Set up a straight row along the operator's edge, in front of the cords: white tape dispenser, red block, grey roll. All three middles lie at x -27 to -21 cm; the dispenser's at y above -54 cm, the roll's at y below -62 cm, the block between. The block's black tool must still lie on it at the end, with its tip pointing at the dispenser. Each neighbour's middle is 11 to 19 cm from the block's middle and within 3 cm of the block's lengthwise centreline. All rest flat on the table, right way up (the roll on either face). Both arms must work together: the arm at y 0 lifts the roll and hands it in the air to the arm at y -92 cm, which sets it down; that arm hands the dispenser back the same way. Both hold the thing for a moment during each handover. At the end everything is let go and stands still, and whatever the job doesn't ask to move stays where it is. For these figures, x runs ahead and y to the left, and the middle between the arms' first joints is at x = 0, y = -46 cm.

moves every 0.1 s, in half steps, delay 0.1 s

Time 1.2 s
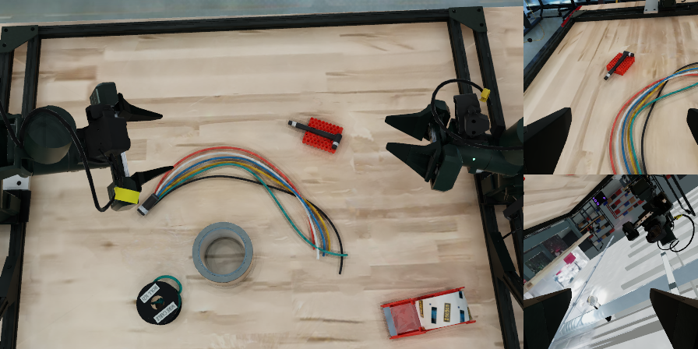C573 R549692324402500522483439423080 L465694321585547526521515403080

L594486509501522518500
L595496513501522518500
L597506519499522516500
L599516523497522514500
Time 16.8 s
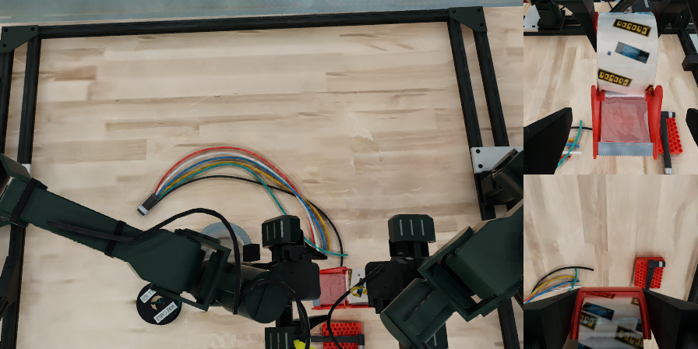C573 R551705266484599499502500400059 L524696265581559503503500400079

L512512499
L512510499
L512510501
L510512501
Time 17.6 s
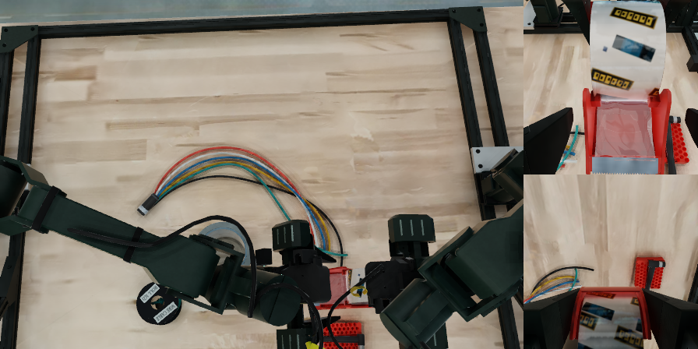C573 R551705266484599499502500400059 L528700265581558504504500400076

L508508500
L506506498
L504504500
L504504500
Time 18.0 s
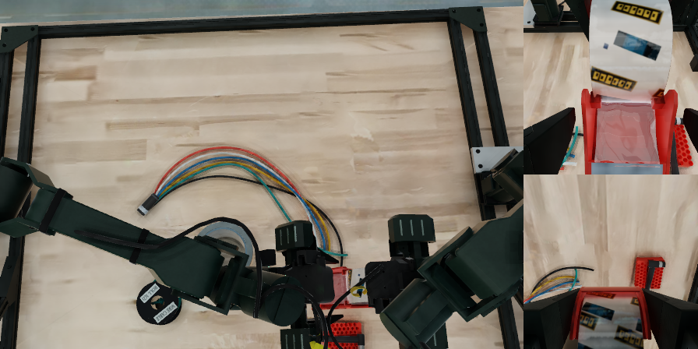C573 R551705266484599499502500400059 L529702265581559504505500400075

L508506502
L508506500
L508508500
L506502500
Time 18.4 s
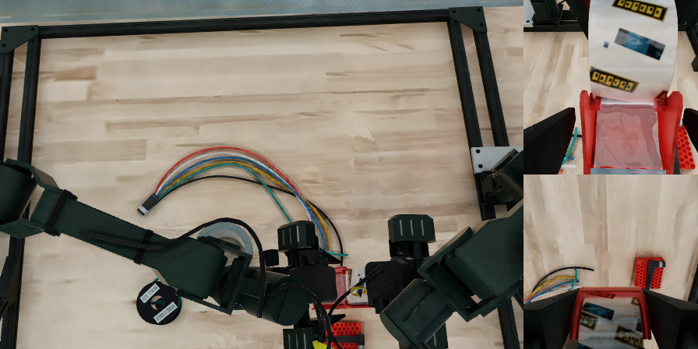C573 R551705266484599499502500400059 L530703265581559504505500400075

L506506498
L506506500
L506506500
L504504500500500500460
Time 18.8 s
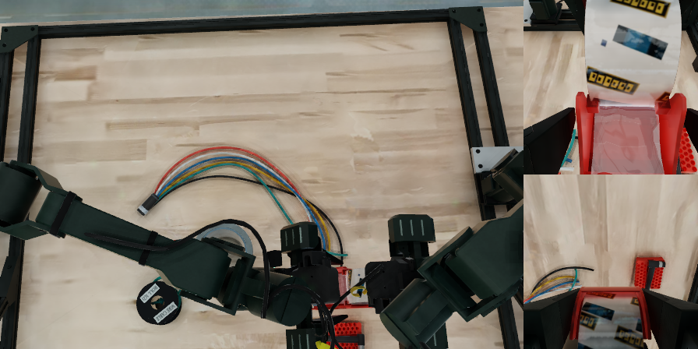C573 R551705266484599499502500400059 L531704265581559504505500400075

L502500502500500500460
L500500500500502500460
L500500498500500500460
L500500500500500500460
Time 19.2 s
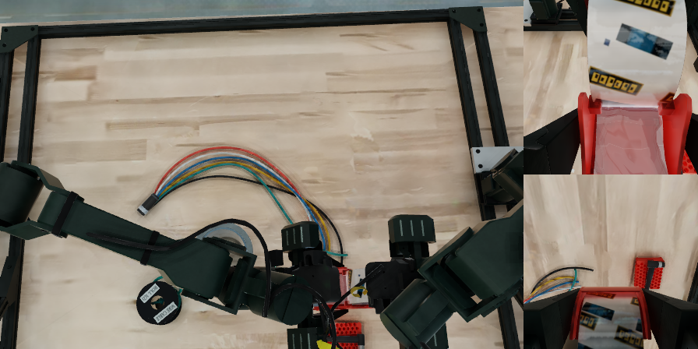C573 R551705265484599499502500400059 L532704265581559504505500400062

L500498498500500500460
hold
hold
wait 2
R500500500500500500521
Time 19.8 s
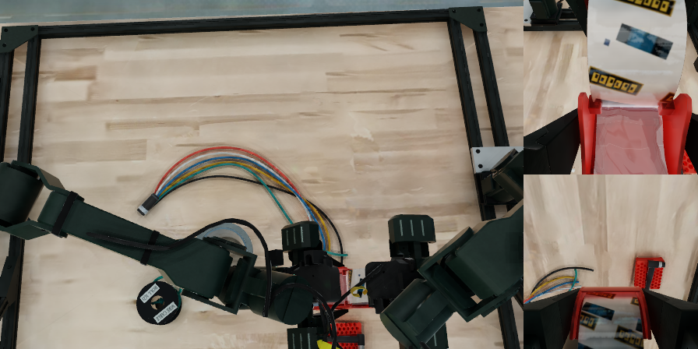C573 R551705265484599499502500400059 L532704265581559504505500400062

R500500500500500500521
R500500500500500500519
hold
hold
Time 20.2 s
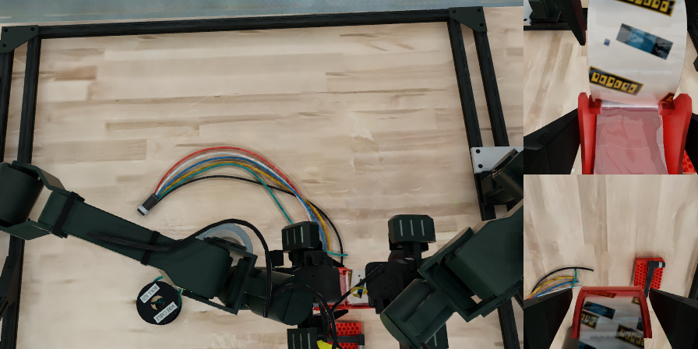C573 R552705265484599499502500400078 L532705265581559504505500400062

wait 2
R510492501
R522484501
R536474502499500512500
R544468502499502526500
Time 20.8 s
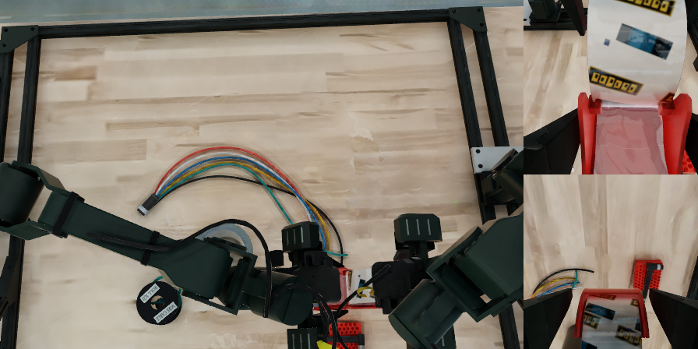C573 R555702266482598499503500400079 L532705265581559504505500400062

R540470504498502534500
R532474504498500536500
R526482503500500534500
R522482501500500530500
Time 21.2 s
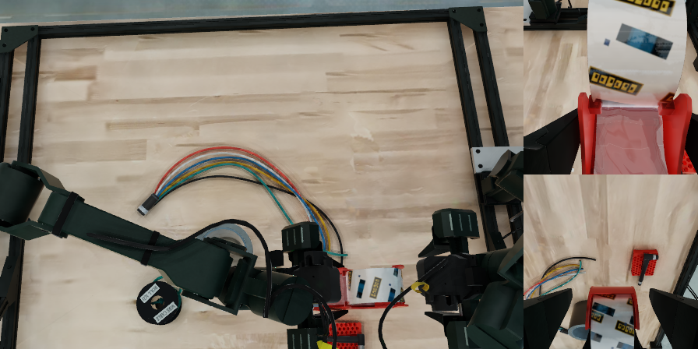C573 R562696266458591499503500400079 L532705265581559504505500400062

R512490501499502516500
R504496500
hold
hold
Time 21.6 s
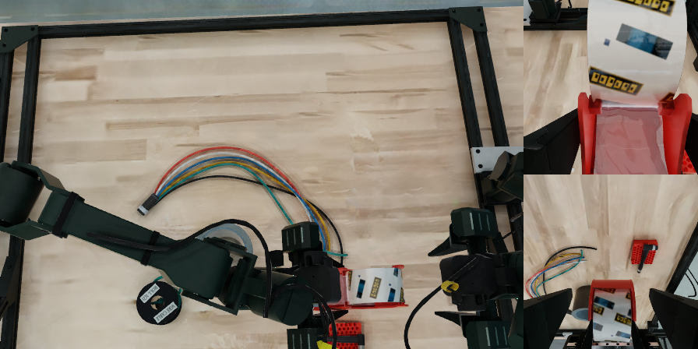C573 R564695266451587499502500400079 L532705265581559504505500400062

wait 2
L494508492
L475524473498498500490
L447552447498496502490
L418572430498494504490
L398580427500494504490
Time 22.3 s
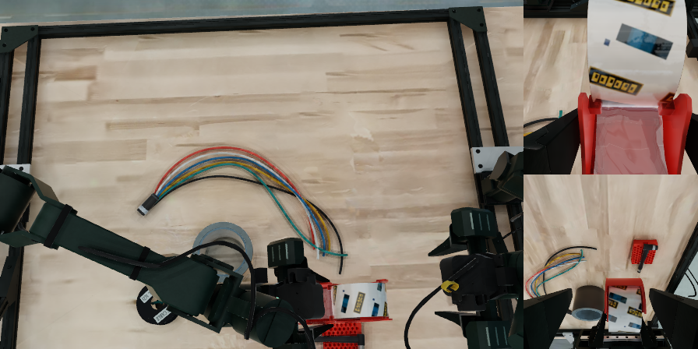C573 R564695266451587499502500400079 L524711258580559505506500400062

L383582434500494504490
L381574448500494500490
L390562464
L411546479500496498490
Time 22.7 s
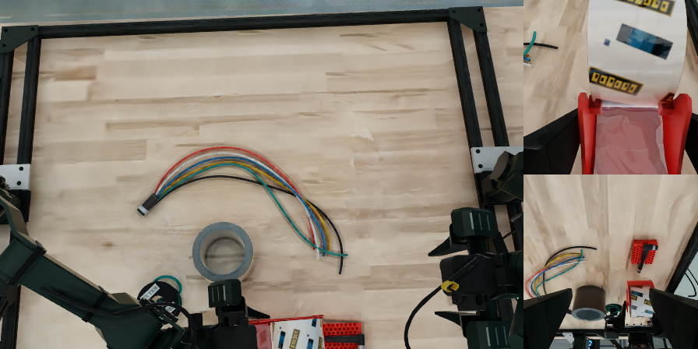C573 R564695266451587499502500400079 L498727245580560508510501400062

L446528491
L478512497
L496502502
hold
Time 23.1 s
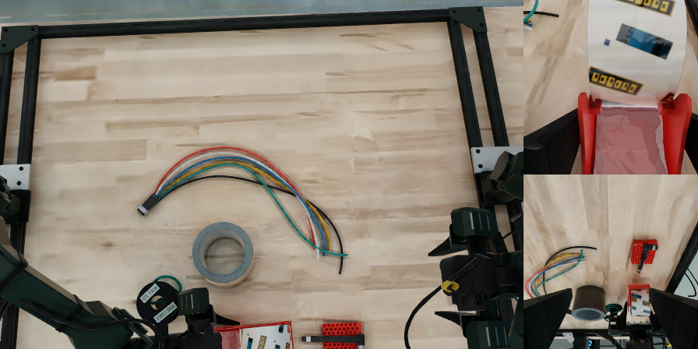C573 R564695266451587499502500400079 L491730244580559509511500401062

hold
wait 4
L500510500
L500520498
L500526500
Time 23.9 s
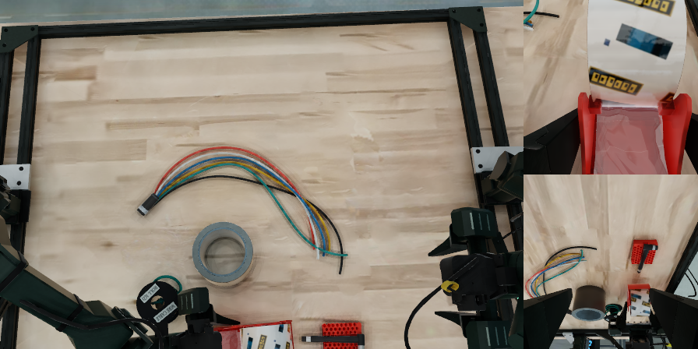C573 R564695266451587499502500400079 L491730244580559509511500401062

L500526500
L500522500
L500518500
L500512500502500500515
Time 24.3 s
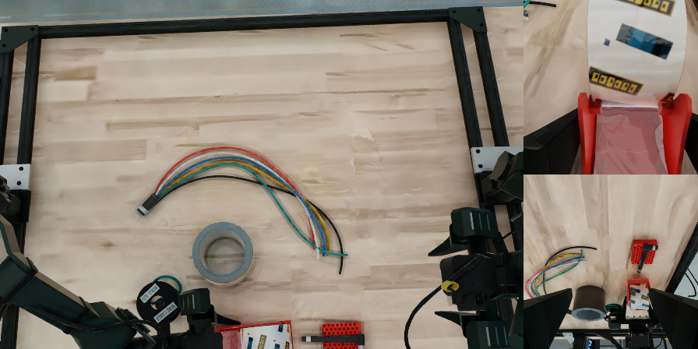C573 R564695266451587499502500400079 L491734244581558509511500401062

L500508500502500500515
L498508500500500502513
hold
hold
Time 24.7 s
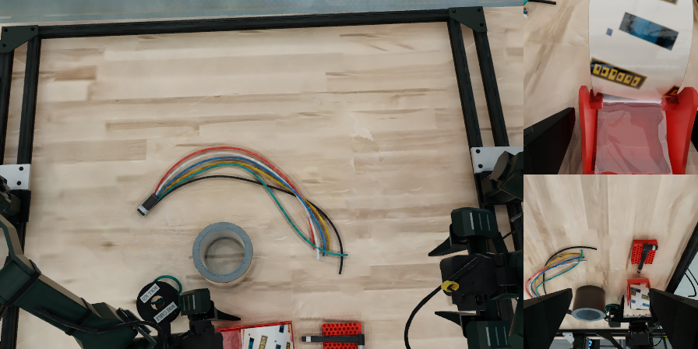C573 R564695266451587499502500400079 L491736244581558510511501401075

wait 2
L494486498
L490468497
L490438505504502508494
L493416516507506514494
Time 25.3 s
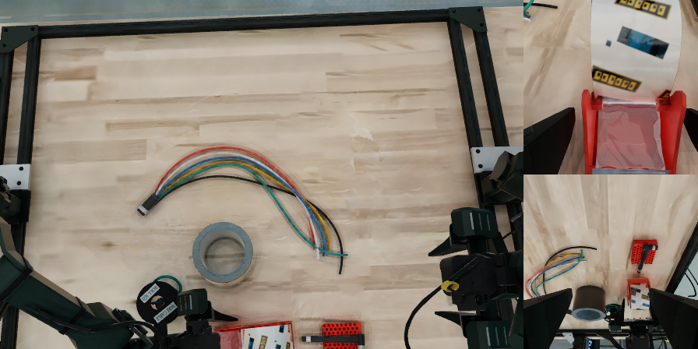C573 R564695266451587499502500400079 L490731244580559509511501401074

L503408526511510525494
L510412533512512531500
L511432529511510527500
L509450522507506518500
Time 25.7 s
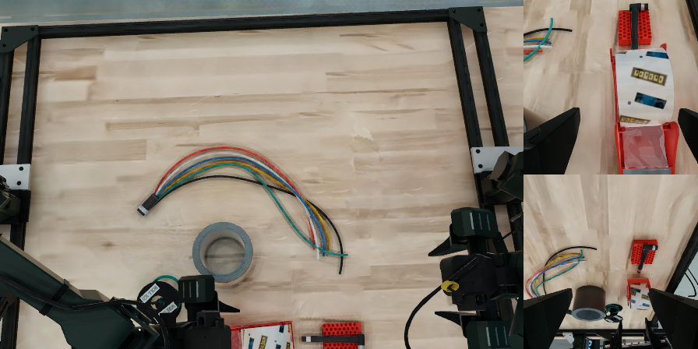C573 R564695266451587499502500400079 L491714249569572510504509401068

L503478510504504508500
L502492504
hold
hold
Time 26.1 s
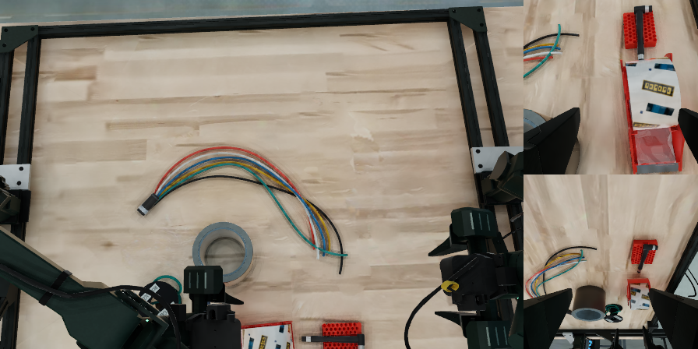C573 R564695266451587499502500400079 L492710251565575510501511401068

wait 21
L500502506502500504500
L497512522503506516500
L490526544506512534500
L481532561504516546500
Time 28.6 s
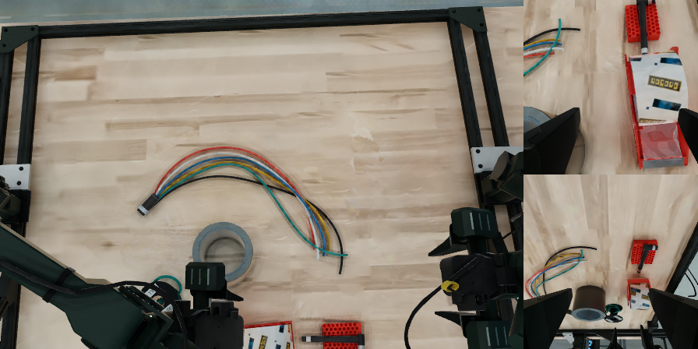C573 R564695266451587499502500400079 L491712255557582509496513401068

L468530566501516552500
L461522564495516554500
L457512556489514550500
L462504542488510539500
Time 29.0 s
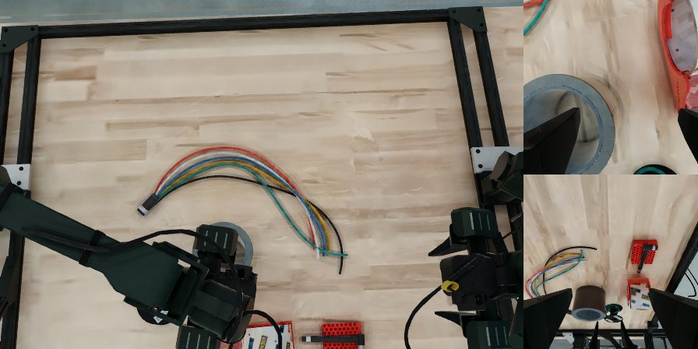C573 R564695266451587499502500400079 L485716267528596504484508402068

L475500525491506524500
L489498509496502508500
hold
hold
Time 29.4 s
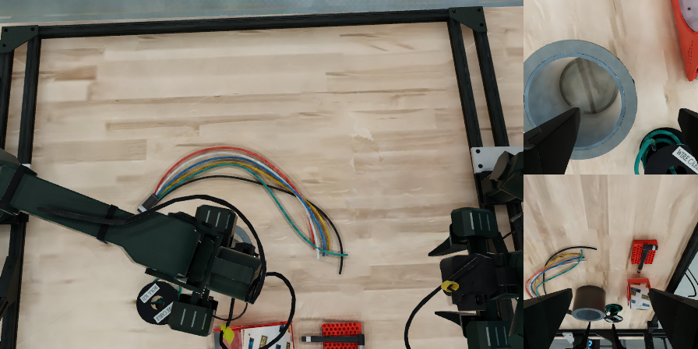C573 R564695266451587499502500400079 L481716271514599498480500402068

hold
hold
R488502503499500512500 L500508498500500500488
R478502509499500522500 L500516498500500502488
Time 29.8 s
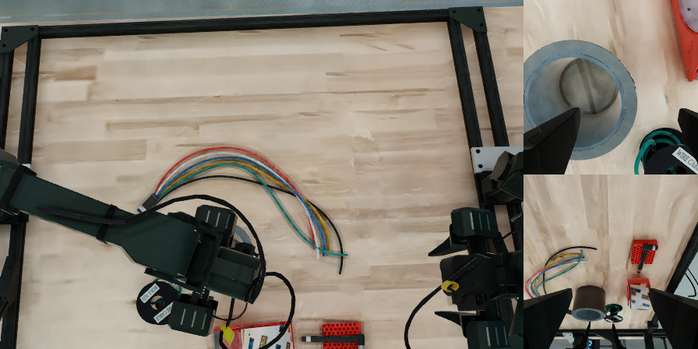C573 R564695266451587499502500400079 L481717271514599498480500402066

R473506513501500524495 L500524500500500502484
R473504511501500524495 L500528500500500500490
R473504511501500524494 L502530500500500500490
R473504511499500526500 L502528500500500500494
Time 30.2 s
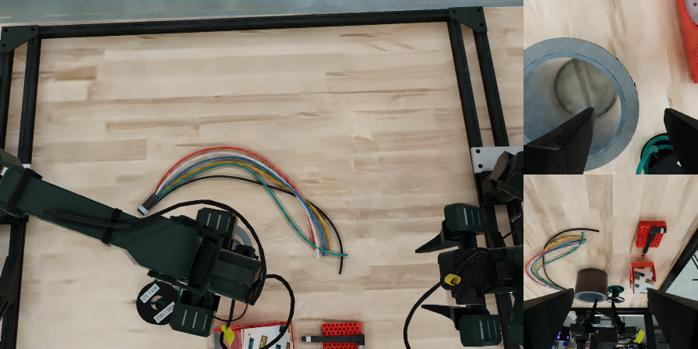C573 R558696268437578499503500400074 L481721271514599498479500402047

R473504511499500526495 L504526498500500500494
R471504513499500526500 L504528500
R471502511499500524495 L504526500500500500495
R473502513501500524500 L502524500
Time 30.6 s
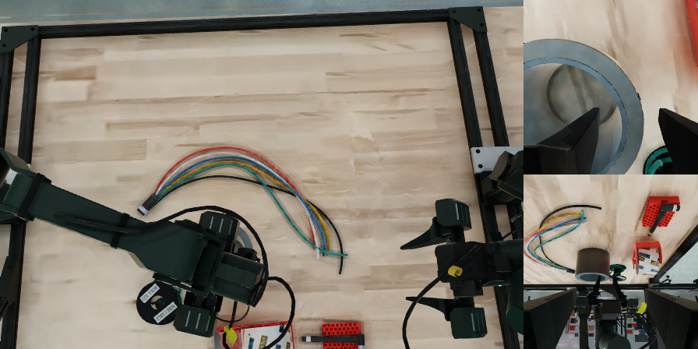C573 R553697270424565497503500400069 L481726271514599498479500402040

R473502511499500524495 L502520500
R473504513499500526500 L502516500
R473504511499500526494 L502508500500500502463
R473504513501502524500 L502502500500500500463
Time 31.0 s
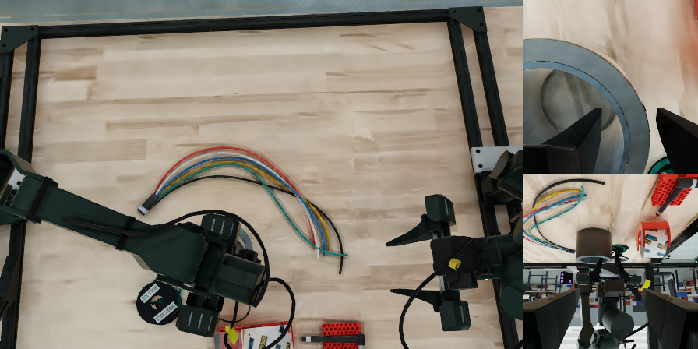C573 R547697272414551496504499400063 L482730271514599498480500402031

R473502511501502524495 L500500500502500500476
R475502511501500526500 L500502500502500500484
R475504511499500526495 L500500498500500500484
R473504511499500524500 L500502500500500500484
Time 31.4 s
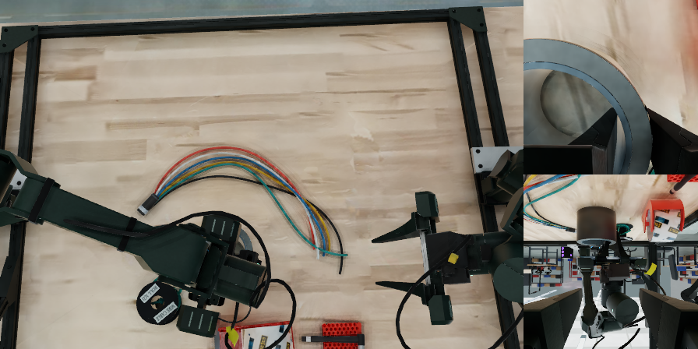C573 R542698274406535496504500400057 L482730271513599498479501402017

R473504511499500524495 L502490500
R475504511499500524500 L500480500
R475504513501500524495 L504472500498500496490
R473502511501500526500 L506470498498498492490
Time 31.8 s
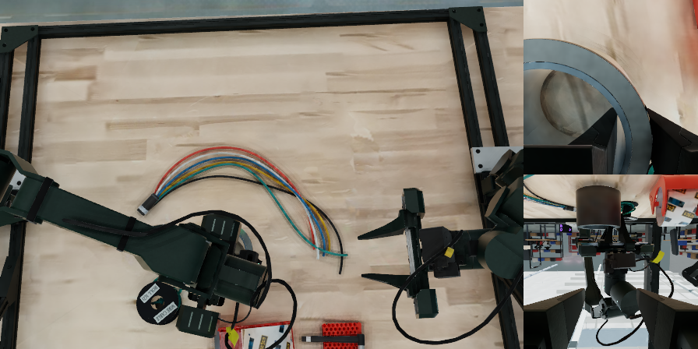C573 R536698277401516496504499400051 L482727271514599498479501402017

R473502511501500526495 L512472495499498486490
R475502511501500524500 L516472495499498482490
R486502507499500514500 L518476493499496476490
R496502502 L520476491497496472490
